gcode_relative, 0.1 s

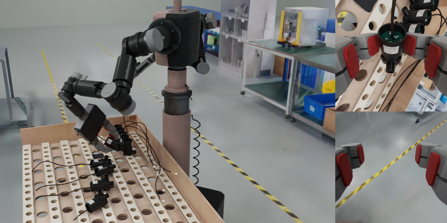R 536 -406 193, 76 1 -65, 2 -100 1, 106. L 208 348 98, -10 -64 -77, -15 -75 64, 40. Base. Camera -728 1817 896, 37 -86 -34, -92 -39 0

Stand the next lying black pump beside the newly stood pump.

T2 G91 G1 X-5.7 Y-1.7 Z1.2 A-0.9 B-3.6 C-1.5 S39.4
